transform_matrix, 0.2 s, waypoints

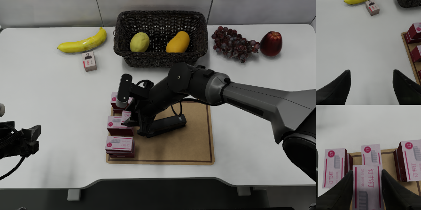R 264 76 116, -2 62 -79, 99 -6 -8, 36. L 199 295 197, 67 -10 -73, -16 -99 -1, 54. Camera 2 -2 699, 45 1 -89, 1 -100 -1
right matrix: 0.099 0.995 -0.023 0.264 0.785 -0.064 0.616 0.076 0.611 -0.079 -0.788 0.116; gripper: 0.036
left matrix: 0.722 -0.163 0.672 0.199 -0.126 -0.987 -0.104 0.295 0.680 -0.010 -0.733 0.197; gripper: 0.054

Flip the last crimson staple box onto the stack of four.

right matrix: 0.017 1.000 0.018 0.272 0.794 -0.025 0.608 0.080 0.608 0.004 -0.794 0.116; gripper: 0.024
left matrix: 0.729 -0.184 0.659 0.198 -0.136 -0.983 -0.124 0.291 0.671 0.001 -0.742 0.195; gripper: 0.055
